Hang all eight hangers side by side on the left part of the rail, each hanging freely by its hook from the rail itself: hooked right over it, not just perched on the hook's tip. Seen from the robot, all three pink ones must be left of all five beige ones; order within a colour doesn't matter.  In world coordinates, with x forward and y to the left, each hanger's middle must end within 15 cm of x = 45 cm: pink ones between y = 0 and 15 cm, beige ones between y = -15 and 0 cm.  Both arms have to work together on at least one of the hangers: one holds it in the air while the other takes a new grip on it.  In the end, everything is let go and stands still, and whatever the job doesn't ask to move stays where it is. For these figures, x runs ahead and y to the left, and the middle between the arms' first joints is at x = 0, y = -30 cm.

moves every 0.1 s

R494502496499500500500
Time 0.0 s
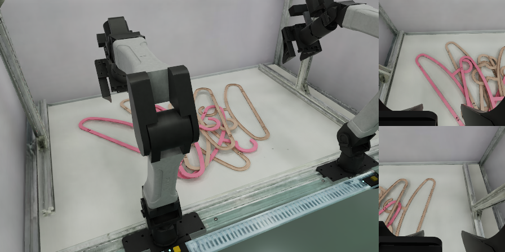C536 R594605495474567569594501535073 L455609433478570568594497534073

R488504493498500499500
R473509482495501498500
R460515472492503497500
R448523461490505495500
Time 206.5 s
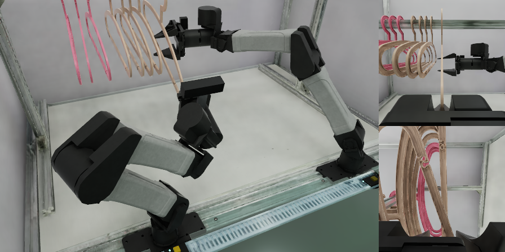C536 R474581466402503481503600499051 L496599425471474592595500530003

R497507502
R498507501
R498506501
R498505501
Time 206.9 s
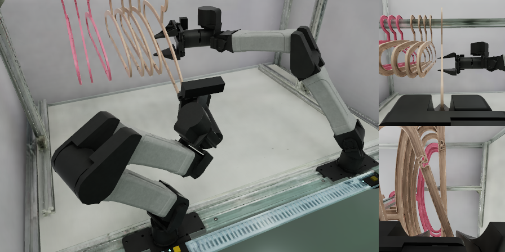C536 R474581466402503481503600499051 L496599425471475592595501531003

R498505501
R498505501
R499503501
R499502500 L500498500
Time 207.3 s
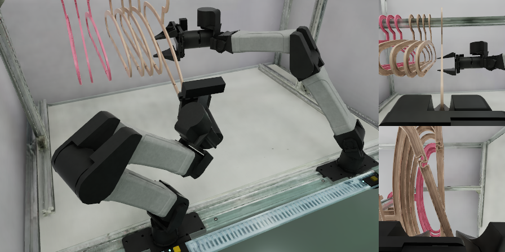C536 R473582466402503481504600499051 L496600425471475592595503531003

L500498500
L501498500
L501498500
R500503500 L500497499
R501504500 L500497499
R507507501 L500497499
R513510502 L500498500
R525511505 L500497499
R537502507 L500497499
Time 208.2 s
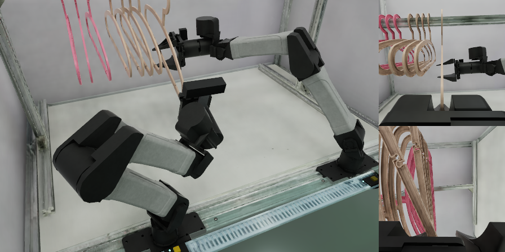C536 R475593466402509481511599494051 L496600425471476593595503531003

R548482506508501507500 L500497499
R555463508516502513500 L499497499
R554456507529503518500 L499497499
R551457504539503520500 L499497500
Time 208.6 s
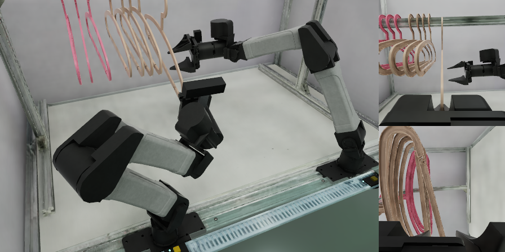C536 R487593470401508485508600502051 L496600425471475592595503531003

R546464501548504521500 L497495500
R543472500552505520500 L495492500
R542477502555507520500 L493489500
R542478504556508521500 L492488502
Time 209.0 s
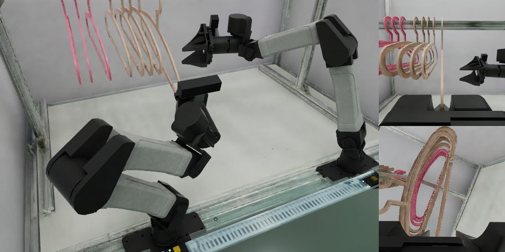C536 R497591469401500490495591542051 L494598424470473592595499531003

R543477506558509521500 L492487503498501503497
R542474507559510522500 L493486504498501504497
R543473507559511522496 L495489505497501504497
R543472506559511522500 L497491506496502504497
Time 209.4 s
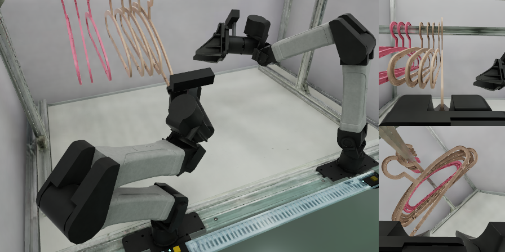C536 R506591472401491493489564576050 L490593424469472591595498532003

R540474505556510521495 L499494506496502504497
R538475504552509520500 L500496504497502503497
R531476501543506516500 L502498504497502503497
R526478498534505513500 L502499503497501503497
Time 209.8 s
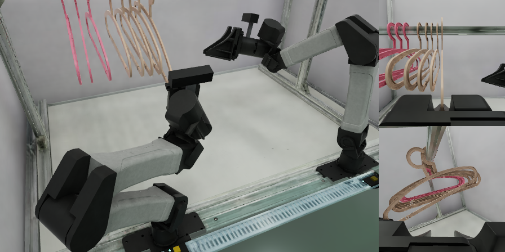C536 R513590476402479495490523597045 L489592425470473592595501531003

R521478496525503510500 L501498502
R518480494518501508500 L500496502
R516482495513501506500 L500496502
R516485495510501505500 L500496502
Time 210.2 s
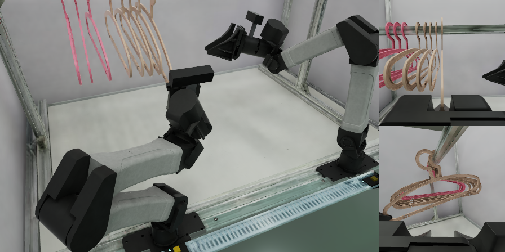C536 R514588476403475493490511599045 L489592425471473592595502531003

R515486496509501504500 L500497501
R515486495508501504500
R513486496507500504500
R508490497505500503500
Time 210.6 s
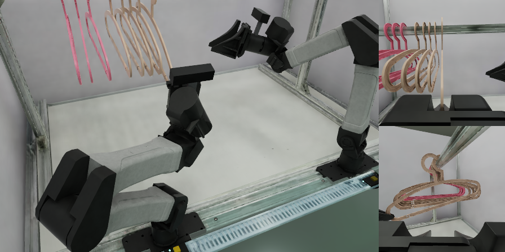C536 R518584475404472493491504599045 L490592425471474592595503531003

R503498498
R500504500
R499505500
R499504501
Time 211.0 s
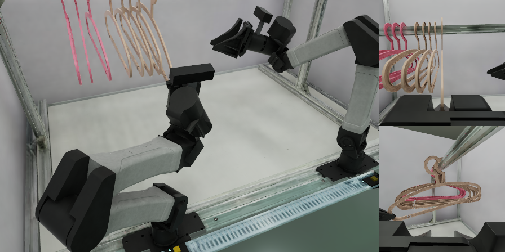C536 R518583475405471492491502600045 L490592425471474592595503531003

R499503501
R499503501
R499503501
R499503501
R499503501
R499503501
R499503501
R499503500
R499503500
R499503500 L500498500
R499503500 L500497500
R499502500 L500495500
R499502500 L500494500
R499502500 L500494501
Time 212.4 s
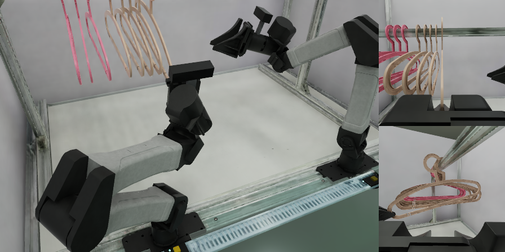C536 R518583475405471492491502600045 L489589425471473592595501531003

R499503500 L500495501
R499502500 L499498503
L500500505
L499503508497501502497
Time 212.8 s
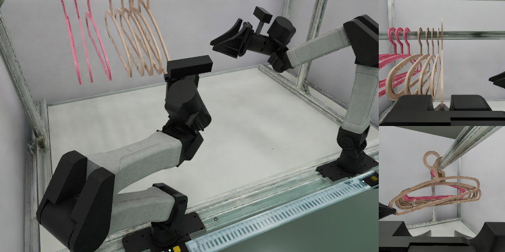C536 R518583475404472492491503600045 L488586426469472591595500532003

L500504510497502502497
L500505512497502502497
L502506514497502502497
L502507516497503502497
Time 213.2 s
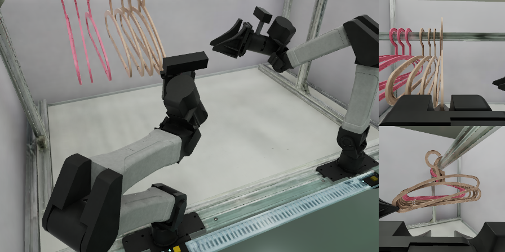C536 R518584475404472492491503600045 L486585428468471590594499533003

L502508518497503502497
L502509518497503502497
L502508517498503501497
L503507516498503501497
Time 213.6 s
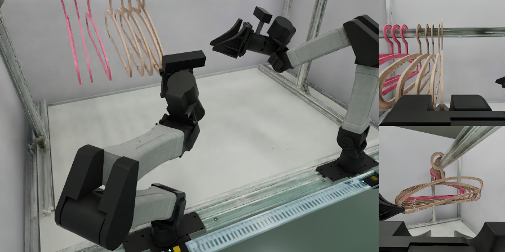C536 R518584475404472492491503600045 L485587433469473591595501533003

L502505514499503501497
L502503511
L502504508
L503504506
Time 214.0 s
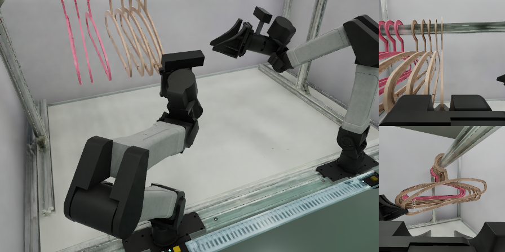C536 R518584475404472492491503600045 L484588436470474592595503531003

L503502504
L503502503
L502502502
L502501502
L502501502
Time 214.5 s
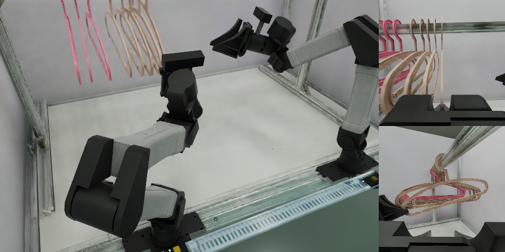C536 R518584475404472492491503600045 L485589436471474592595503531003

L502501501
hold
hold
hold
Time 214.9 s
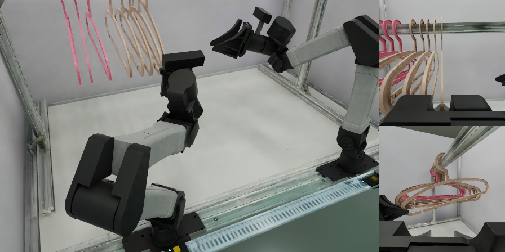C536 R518584475404472492491503600045 L485589437471474592595502531003

hold
L501502500
L500502500
L500502500
L500501499498500500497
L501500498
L502497493495500499497
L503494489492500498497
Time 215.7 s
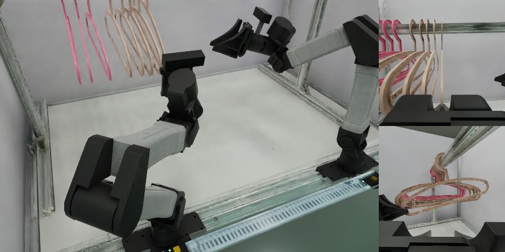C536 R518584475404472492491503600045 L486588436472475593596502529003

L504489484490499497497
L502489482488498496497
L501495482485497497497
L500497481484497497497
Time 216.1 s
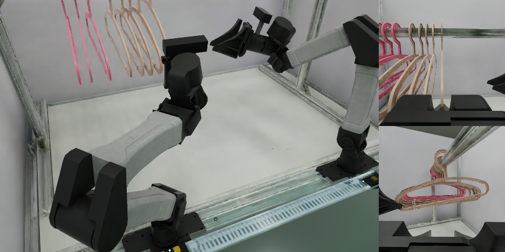C536 R518584475404472492491503600045 L489581431473482595596499527003

L499499482484497498497
L498502482485497498497
L496507485487496500497
L495510487489496501497
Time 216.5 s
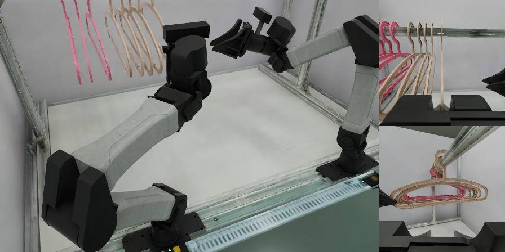C536 R518584475404472492491503600045 L491578427474492596596498526003

L494512490491496502514
L493510492493496502510
L493506494495497501509
L494504494496497501500
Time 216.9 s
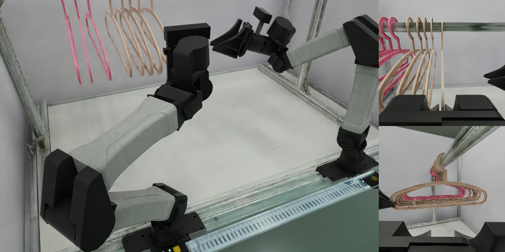C536 R518584475404472492491503600045 L491580427473496596596499527011

L494503494496497501500
L494503494497497501500
L495503495497498501500
L497503497
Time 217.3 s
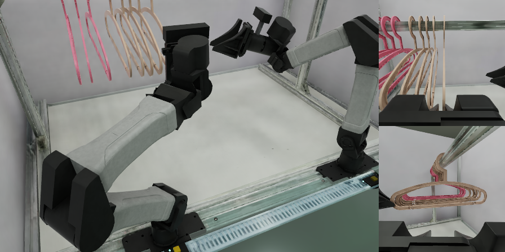C536 R518584475404472492491503600045 L490580425471498596596500529011

L498502498498499501506
L500501499499500501506
L502503495
L504504490
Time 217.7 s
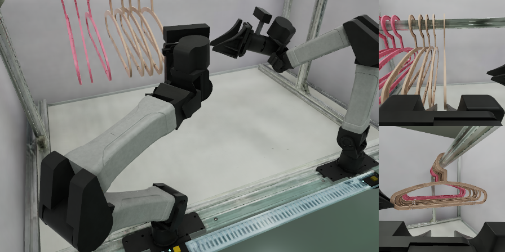C536 R518584475404472492491503600045 L490581424471498596596501529017

L506509483499500499500
L506516478497498500500
L506523479492497500500
L503528481489496499500
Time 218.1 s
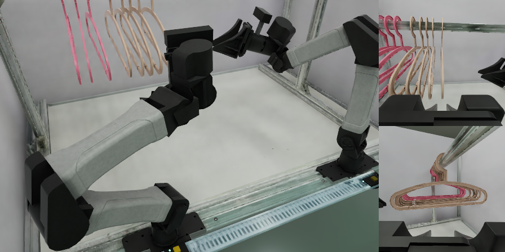C536 R518584475404472492491503600045 L494581417475500597597497525017

L500527483487494499517
L500522485487495499517
L500518487489496499514
L499520488489496501500
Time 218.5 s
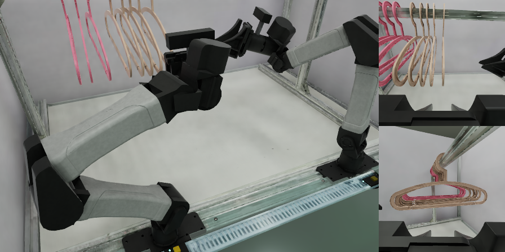C536 R518584475404472492491503600045 L495584413473510596596496527036

L498519490491497502500
L498515492493498502500
L498512495496498502500
L498508497
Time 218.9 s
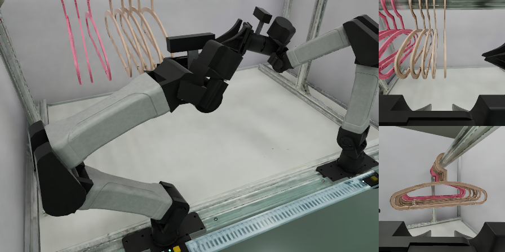C536 R518584475404472492491503600045 L495588409471517594596499529040

L500505500
L501504501
L502503501
L502503502
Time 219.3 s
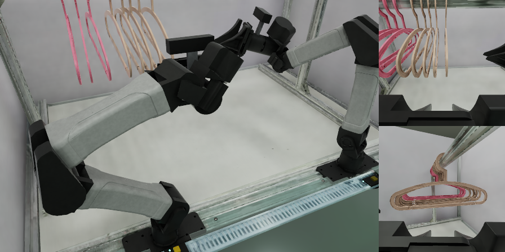C536 R518584475404472492491503600045 L495588409471517594595499530040

L502502502
L502502501
L502501501
hold
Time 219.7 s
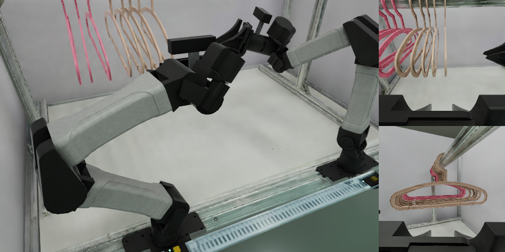C536 R518584475404472492491503600045 L495589409470517594595500530040

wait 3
L500499501
L500498501
L501495502502500500500
L503492503
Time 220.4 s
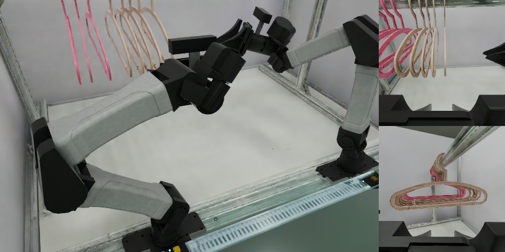C536 R518584475404472492491503600045 L495589409470517594595500530040

L503488505504501500500
L502485506505500501500
L502483507506500501500
L502486507505499502500
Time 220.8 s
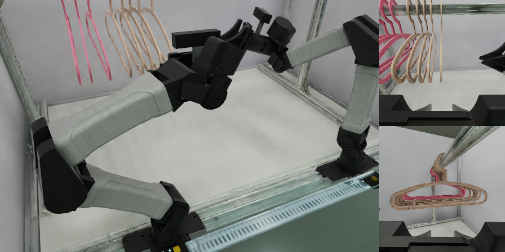C536 R518584475404472492491503600045 L497585411472514595596500528040

L500486506505499502494
L499486506505499503494
L499486506505499503500
L498486506505498503500
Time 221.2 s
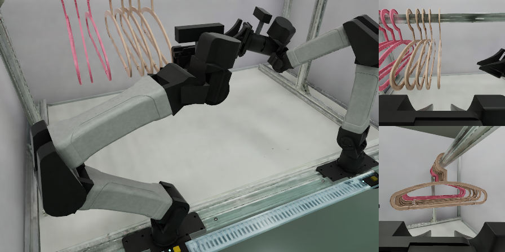C536 R518584475404472492491503600045 L498581413472509596596500528034

L499486506505498502500
L498488505505498502500
L498491504504499502500
L497493503503499502500
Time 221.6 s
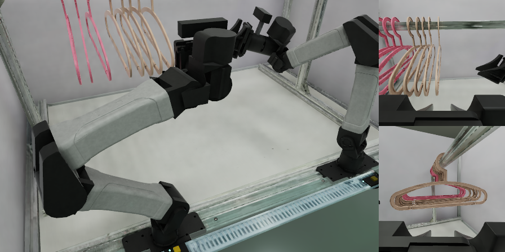C536 R518584475404472492491503600045 L499577415472504596596500528034

L496495501
L496498501
L497501500
L497502500
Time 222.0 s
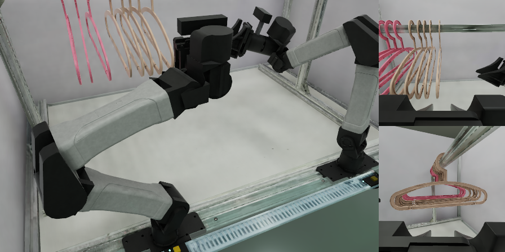C536 R518584475404472492491503600045 L498576415471503596596500529034

L497503500
L498502500
hold
hold
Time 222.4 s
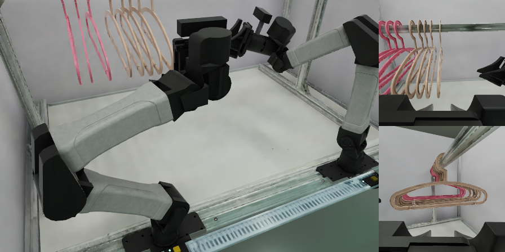C536 R518584475404472492491503600045 L498576415471503596596501529034

hold
hold
L499501501
L498501502
L496501505
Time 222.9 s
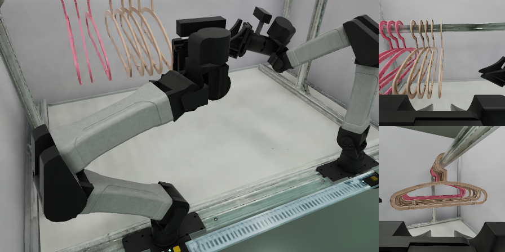C536 R518584475404472492491503600045 L497577416469503595595501531034

L496501507
L496502509
L498502511500503500500
L500502510499504500500
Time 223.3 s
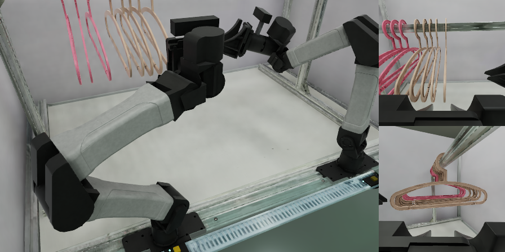C536 R518584475404472492491503600045 L493577418466503594594501534034

L502502509499505499500
L505501507500505499500
L506501505500505499500
L506502506499504499500
